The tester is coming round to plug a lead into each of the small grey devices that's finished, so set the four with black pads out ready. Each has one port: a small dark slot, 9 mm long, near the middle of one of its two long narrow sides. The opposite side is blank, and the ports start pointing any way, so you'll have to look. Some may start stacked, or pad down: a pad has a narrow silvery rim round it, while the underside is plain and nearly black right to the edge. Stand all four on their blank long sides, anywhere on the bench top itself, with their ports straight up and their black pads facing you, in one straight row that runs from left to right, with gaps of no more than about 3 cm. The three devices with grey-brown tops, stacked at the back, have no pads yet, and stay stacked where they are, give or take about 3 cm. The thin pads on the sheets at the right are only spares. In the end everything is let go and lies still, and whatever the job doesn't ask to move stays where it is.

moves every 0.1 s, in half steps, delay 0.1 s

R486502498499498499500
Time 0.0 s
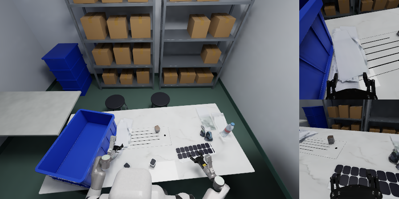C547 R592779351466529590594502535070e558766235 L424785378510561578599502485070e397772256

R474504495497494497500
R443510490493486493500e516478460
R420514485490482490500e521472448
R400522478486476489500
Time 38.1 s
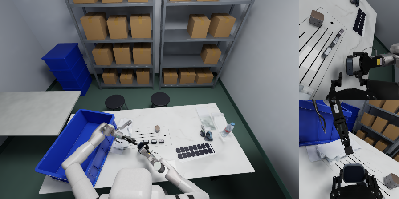C547 R478778370445526579573469561057e579760271 L467769373577563489537443427045e376714314

Le500488503
Le500488503
hold
hold
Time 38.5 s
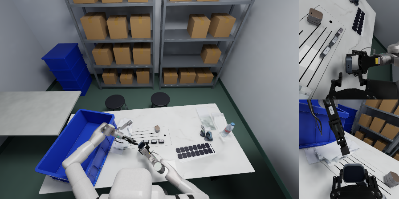C547 R479778371445525580574471561057e578761270 L467769373576563488537442427045e377713315

hold
L508506500
L517514499
L531528496
L539536496
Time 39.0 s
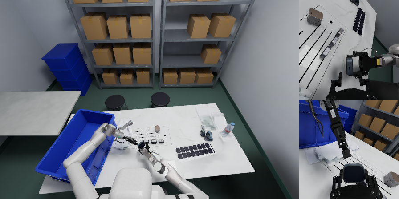C547 R479778371445525580574471561057e578761270 L470772373576564489537443427045e378714316

L541534492
L535528492
L524518495
L515512495
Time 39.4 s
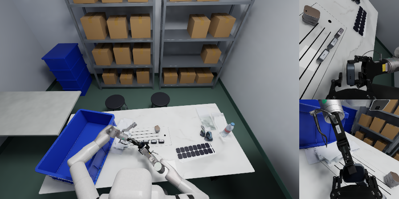C547 R479778371445525580574471561057e578761270 L476778372576564488537442427045e381718318

L508506497500500500466
L506502497500500500466
L504500498500500500477
L501500499500500500490
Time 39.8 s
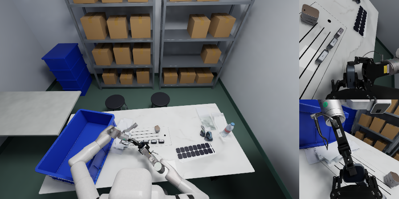C547 R479778371445525580574471561057e578761270 L477778372576564489537443427022e382718318

L501500499500500500490
L501500499500500500490
R500500500500500500514
R500500500500500500513
R500500500500500500510
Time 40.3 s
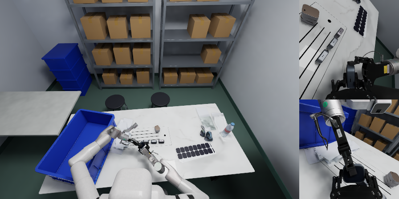C547 R479778371445525580574471560067e578761270 L478779372576564489537443427022e382718318

R500500500
hold
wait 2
R504498493
R508496488
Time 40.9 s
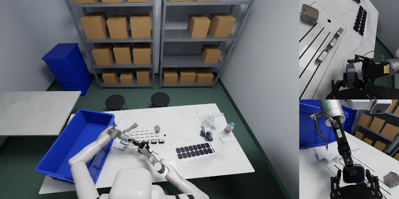C547 R479778370445525579574471561069e579760269 L478779372576564489537443427022e382718318

R518496478
R525494471
R527494465 L497506509507506504490
R527494465 L493514516513510510490
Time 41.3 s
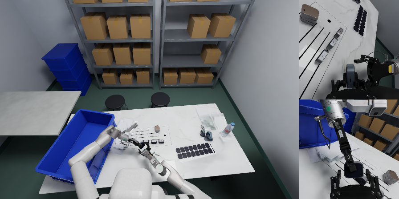C547 R482776365445525580574471561069e583758266 L477779372575565489537444425022e383718319

R522496474 L485530533527522520490
R516500483 L479544546539532531490
R510500493 L478548556542538537490
R506502497 L478552559542544540490
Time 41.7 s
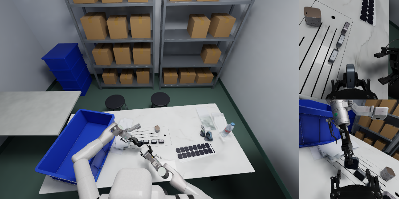C547 R485775361445525579574471561069e586756263 L473787381558581493527472408022e390714324

L478556556537546540490
L479556552531544537490
L483556539521530528490
L488556524510520518490
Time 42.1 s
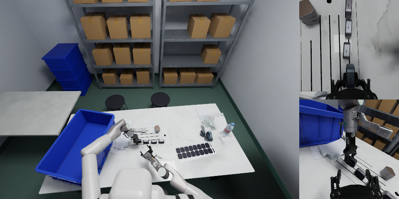C547 R485775361445525579574471561069e586755262 L469799391535594499502498400022e402711330

L493550510505510510490
L497540500
L499524499
L497512500
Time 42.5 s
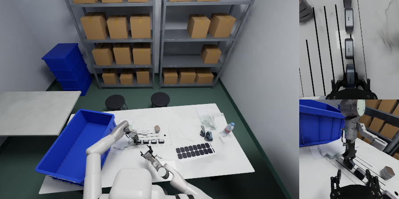C547 R485775361445525580574471561069e586755262 L468806392531595500498500400022e407713331

L499506501500500500525
L497504500500500500525
L499502499499500501518
hold
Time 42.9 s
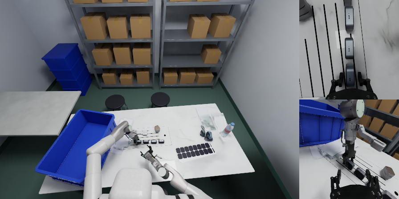C547 R485775361445525580574471561069e586755262 L468807392532595499498500400045e407714331

hold
hold
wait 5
L500492500
L500486500
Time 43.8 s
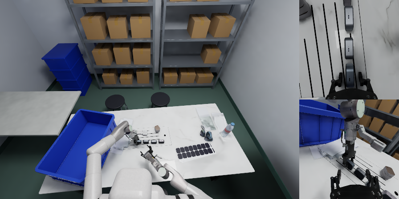C547 R485775361445525580574471561069e586755262 L468806392531595499498500400045e407713332

L501468501
L500454500
L494436503503500494508
L489426503502500489508
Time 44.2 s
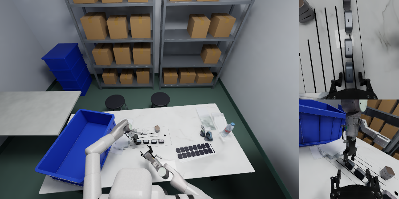C547 R485775361445525580574471561069e586755262 L468798392532595499498500400048e403709331

L476416505504498479522
L469408504505498469518
L458412504505498466511
L458416504505498466500
